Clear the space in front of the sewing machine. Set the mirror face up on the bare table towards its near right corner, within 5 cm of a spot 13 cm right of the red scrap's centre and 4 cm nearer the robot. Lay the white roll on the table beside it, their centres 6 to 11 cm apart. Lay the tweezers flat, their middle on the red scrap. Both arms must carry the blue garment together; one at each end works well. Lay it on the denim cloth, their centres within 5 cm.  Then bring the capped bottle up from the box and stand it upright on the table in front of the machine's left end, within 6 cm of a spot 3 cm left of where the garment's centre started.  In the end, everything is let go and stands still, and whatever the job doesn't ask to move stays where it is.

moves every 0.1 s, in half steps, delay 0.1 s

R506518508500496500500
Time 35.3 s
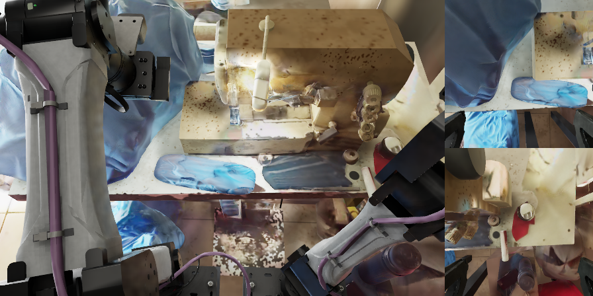C559 R603600338501589546600501496090 L460597343500587550600502497090

R510538514500490500500
R516562524500486502500
R519572532502482500500
R521572538504482498500
R521576542506482498500
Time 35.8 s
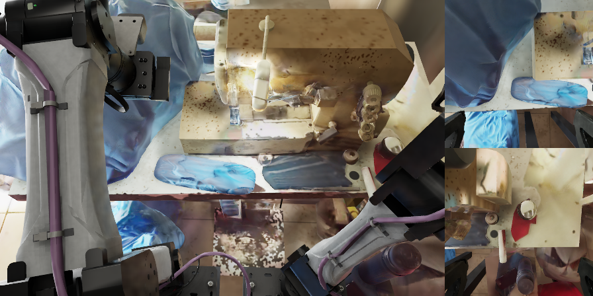C559 R605610339497590544600503500090 L460597343500587550600502497090

R519576546508482496500
R517578546508482496500
R511556540508486496500
R511556538510488496494
R509562538510488498494
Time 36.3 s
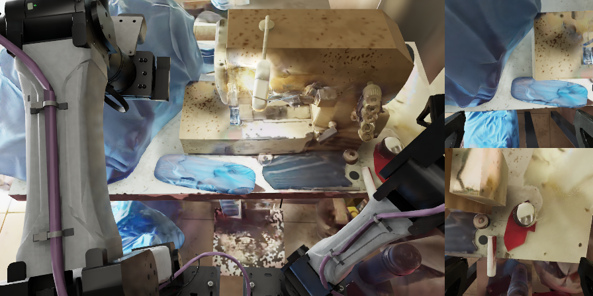C559 R609626344494590543600503508088 L460597343500587550600502497090

R507576538510488500500
R505560534508490500500
R503562534508490498500
R503564536510492496500
R499578536510492498500
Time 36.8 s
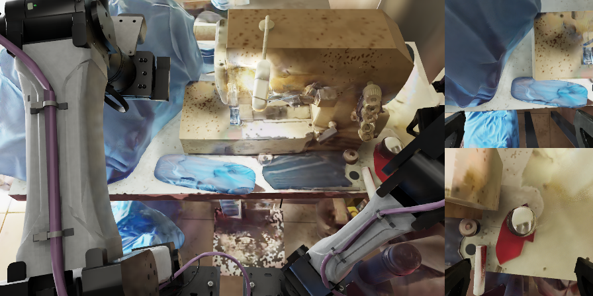C559 R610640348493589545599502511085 L460597343500587550600502497090

R499562532508492500500
R502558530508494500500
R500550530510494498500
R494554526508494498500
R492552526508494500500
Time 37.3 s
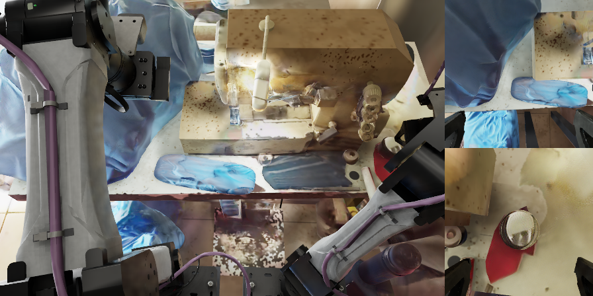C559 R610652350493589545599501513085 L460597343500587550600502497090

R494542524506496502500
R496532522506496502500
R496526518506496502500
R490526516506496502500
R488526514506496504500
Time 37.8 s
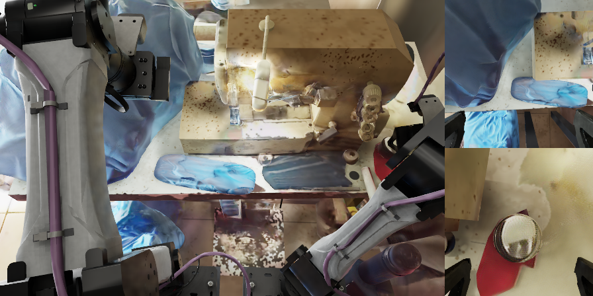C559 R610659352494588546599500514085 L460597343500587550600502497090

R486524514504496504500
R488524514504498504500
R488520514504498504500
R488516512504498504500
R490512510504498506500
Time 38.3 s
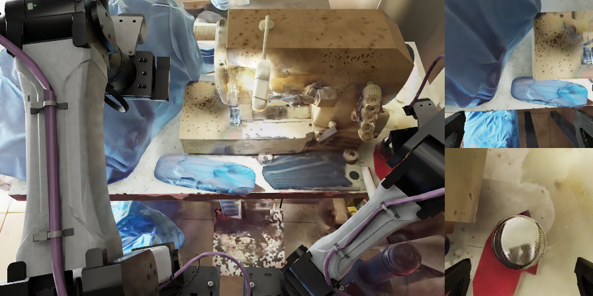C559 R610662353494588547599499514085 L460597343500587550600502497090

R488508510502498506500
R488508508502498506500
R488508508502498506500
R490506508502498506500
R492504506
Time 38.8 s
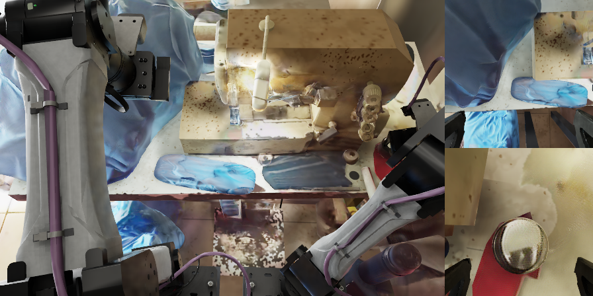C559 R609663353492588548599500515085 L460597343500587550600502497090

R496500502
hold
hold
hold
hold
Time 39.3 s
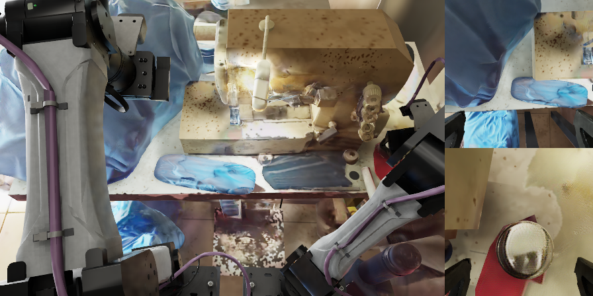C559 R608664354491587548599502515085 L460597343500587550600502497090

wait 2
R502516508
R504536516
R504550520
R504556524
R506544520
R508532516
R506520508
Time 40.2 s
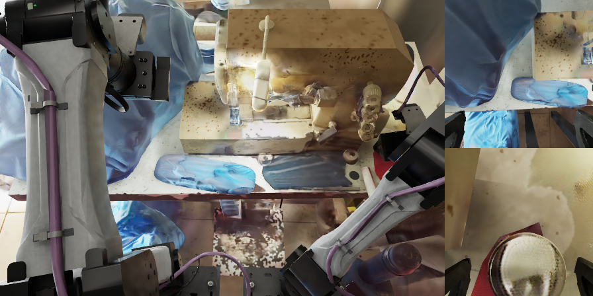C559 R608672357490587548599503516085 L460597343500587550600502497090

R504516504
R502512500
R500512500
R498514498
R498514498
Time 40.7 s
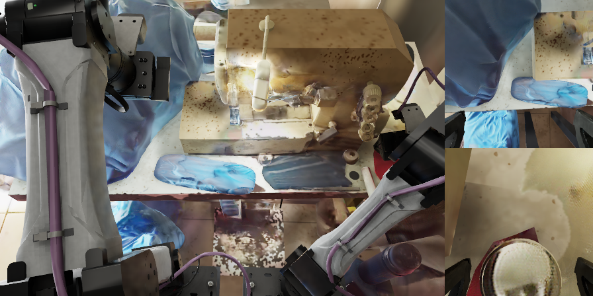C559 R608672358491587549599502515085 L460597343500587550600502497090

R498512498498500498463
R500508498498500498463
R502502498498502498480
R502502498498502498490
R502502498498500498490
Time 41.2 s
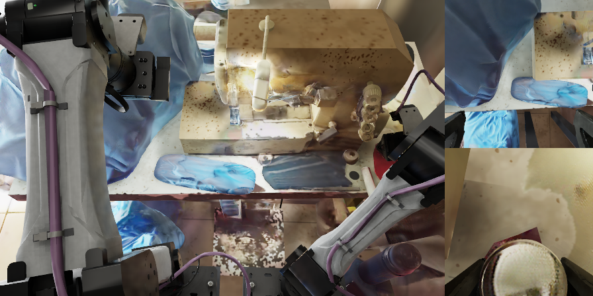C559 R608673358491587549599502515059 L460597343500587550600502497090

R502502498498500498490
R502488496
R502476496
R502462498
R502450496
R502450496
R502452500
R504452504
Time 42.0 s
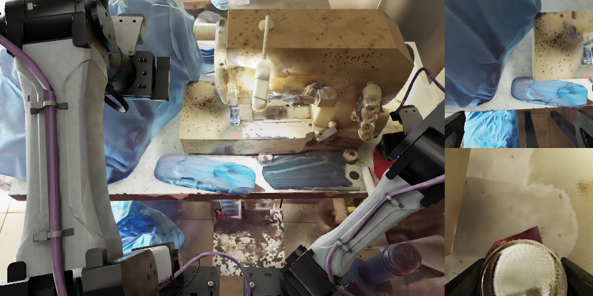C559 R607673357490588546599504515059 L460597343500587550600502497090

R506452506506500496490
R508452506506500496490
R508454508506500496490
R510456510508500496490
R508468508506500496490
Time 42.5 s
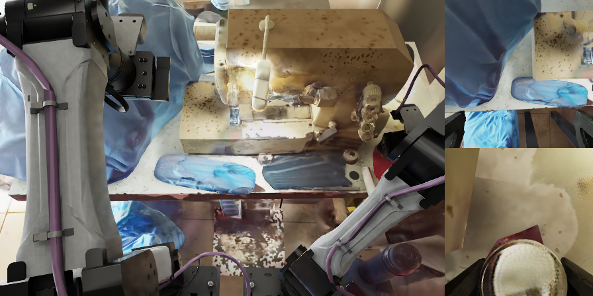C559 R608669357491588546599502515059 L460597343500587550600502497090

R504484504
hold
R498504500
R498504502
R500504502
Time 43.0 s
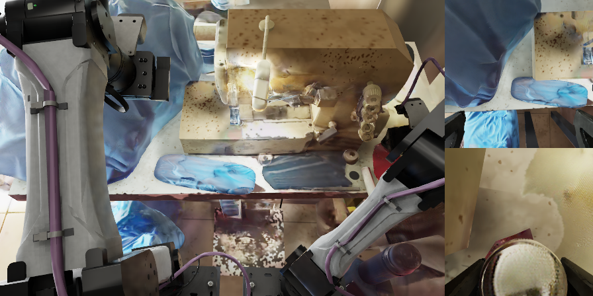C559 R608667358492588547599501515059 L460597343500587550600502497090

R500504502
R500504502
R500504500
R500504500
R502506500
R502504500
R516506492500494500490
R528506484500490500490
R548508471500484502490
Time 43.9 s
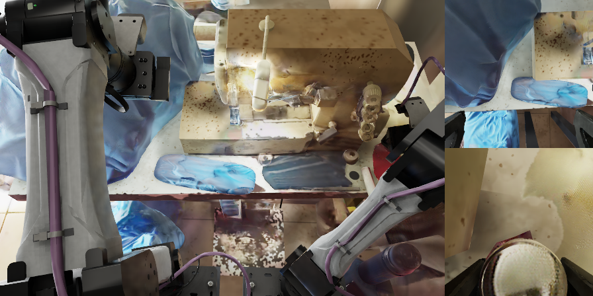C559 R610665359492587549599500517059 L460597343500587550600502497090

R563518451496480504490
R543522455494482504490
R535526451494480506490
R531528448494476506490
R529526458496478506490
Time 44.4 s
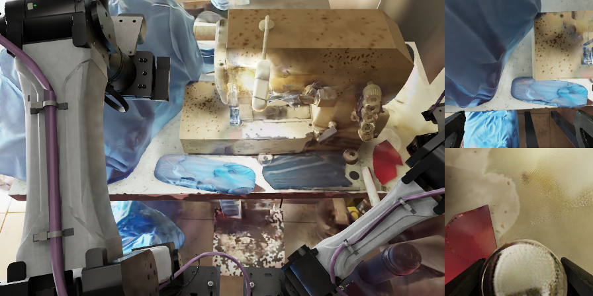C559 R623665352490587549598499522059 L460597343500587550600502497090

R533528451496480506490
R529528446494482508490
R525526452496484508490
R517530458496484508490
R505532462496484510490
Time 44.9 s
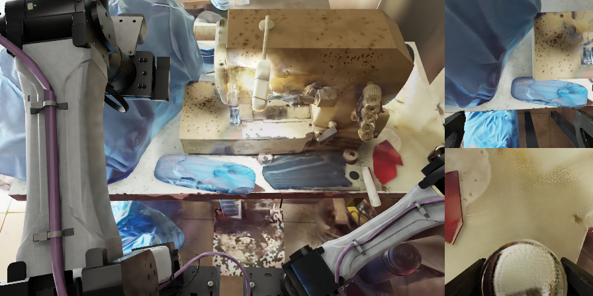C559 R635667345488586549595496530059 L460597343500587550600502497090

R499532468496484510490
R494530472496486510490
R488526478496488510490
R486528482496490510490
R484532486496492510490
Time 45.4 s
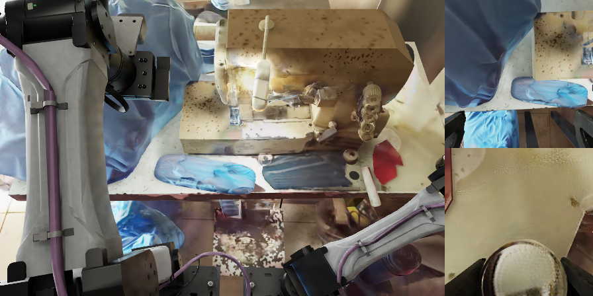C559 R638669342485587548594496535059 L460597343500587550600502497090

R484536486496492510490
R486540486496492510490
R488538486496494510490
R488530486496494510490
R486524486496496508490
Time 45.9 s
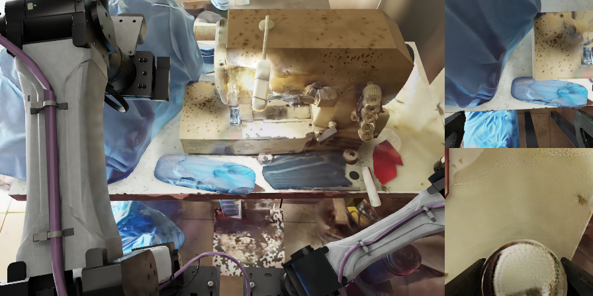C559 R639672342483587547593497538059 L460597343500587550600502497090

R484520488496496508490
R484520488496496508490
R484520488496496508490
R484518488496498508490
R486518488498498508490
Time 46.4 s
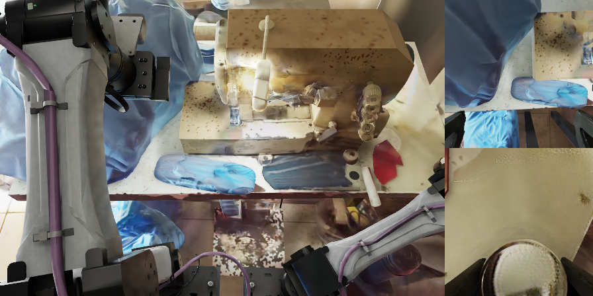C559 R638673341482587546592498539059 L460597343500587550600502497090

R488516490498498506490
R490514492498500506490
R490510496
R492506500
R492506500
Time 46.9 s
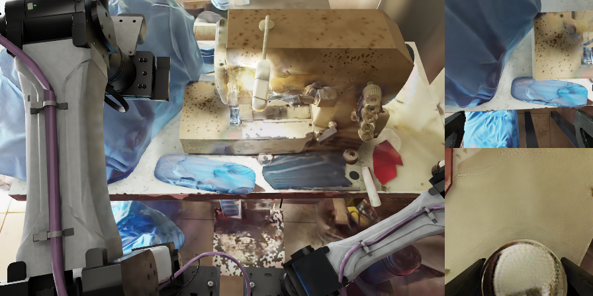C559 R638674340481587546592500539059 L460597343500587550600502497090

R494506500
R494506500
R494506498
R496506498
R496506496
R498506496
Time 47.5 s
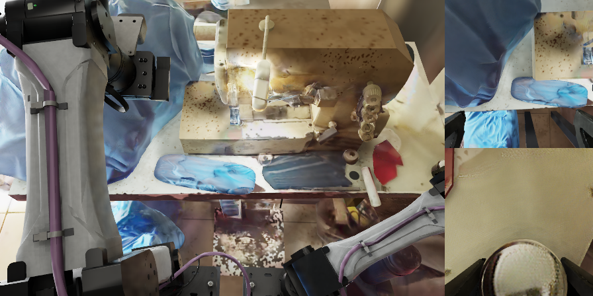C559 R638674340480586547592500539059 L460597343500587550600502497090

R496506496
R496506496
R498504496
R498504496496500502522
R498506496496500502522
R500504496498500500515
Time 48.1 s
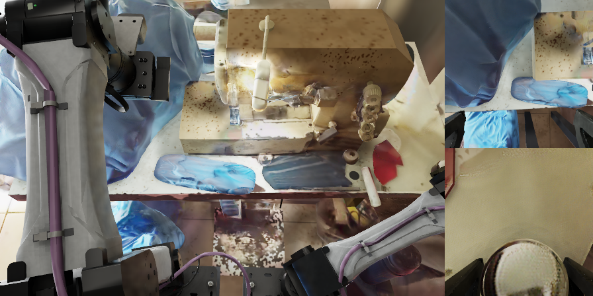C559 R637675340479586546592502539071 L460597343500587550600502497090

R506494502
R506494502
R506494502
R506474502
R506454502
R506428502
R506402502
R508398506504504494500
R502408506504506494500
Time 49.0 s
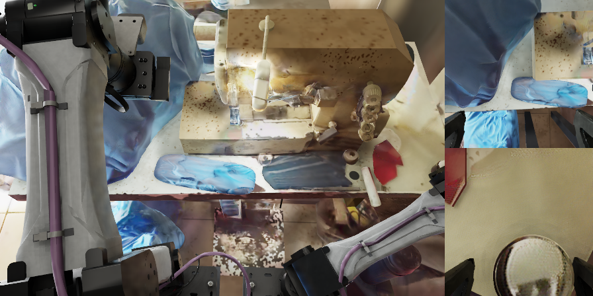C559 R637670339478587544592504539079 L460597343500587550600502497090

R490426502504512494500
R484432502504514494500
R478440504506516492500
R486446510508518486500
R484452514508518484500
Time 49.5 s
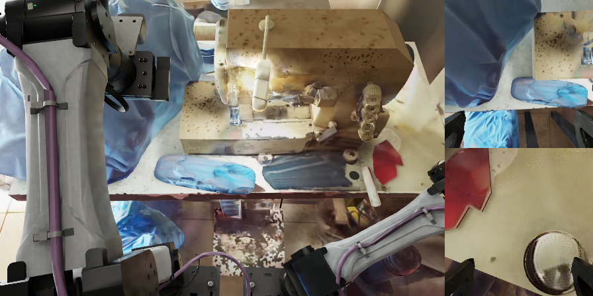C559 R629666336477587543595510531079 L460597343500587550600502497090

R484454516508518484500
R484456518508518482500
R480458516508520482500
R476458512508522482500
R476458512510522482500
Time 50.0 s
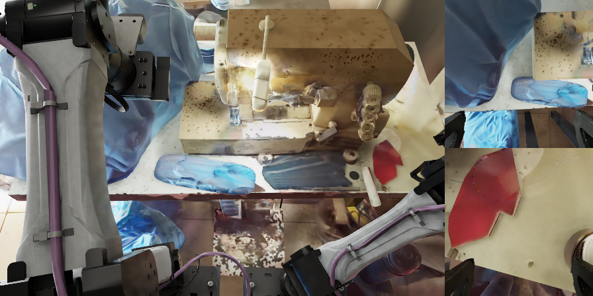C559 R618666334481588543597511520079 L460597343500587550600502497090

R474458514510522482491
R472462514510524482491
R466464513510524484483
R462466513512526484488
R462468513512526482482
